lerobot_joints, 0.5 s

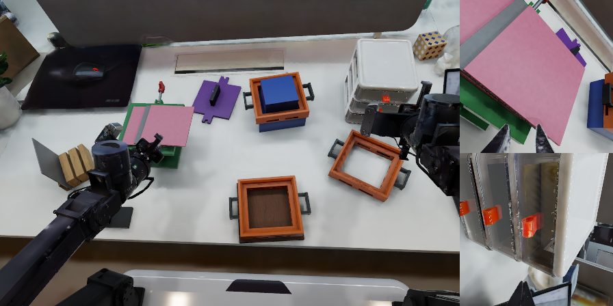R joints 1 80 48 2 7 -85, 423 -323 156, 84 -11 -53, 52 -7 85, 0. L joints -13 56 33 -9 -7 -51, 327 259 148, 83 -7 -55, 36 -70 62, 15. Camera -11 -9 742, 48 12 -87, 6 -99 -11
{"right_j1.pos": 0.6, "right_j2.pos": 79.9, "right_j3.pos": 47.7, "right_j4.pos": 1.7, "right_j5.pos": 6.9, "right_j6.pos": -85.4, "right_grip.pos": 0, "left_j1.pos": -13.0, "left_j2.pos": 56.3, "left_j3.pos": 33.5, "left_j4.pos": -8.7, "left_j5.pos": -7.5, "left_j6.pos": -51.4, "left_grip.pos": 17}

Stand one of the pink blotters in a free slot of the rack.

{"right_j1.pos": 0.6, "right_j2.pos": 79.9, "right_j3.pos": 47.7, "right_j4.pos": 1.7, "right_j5.pos": 6.9, "right_j6.pos": -85.4, "right_grip.pos": 0, "left_j1.pos": -41.0, "left_j2.pos": 66.5, "left_j3.pos": 18.5, "left_j4.pos": 31.7, "left_j5.pos": -47.1, "left_j6.pos": -88.3, "left_grip.pos": 18}
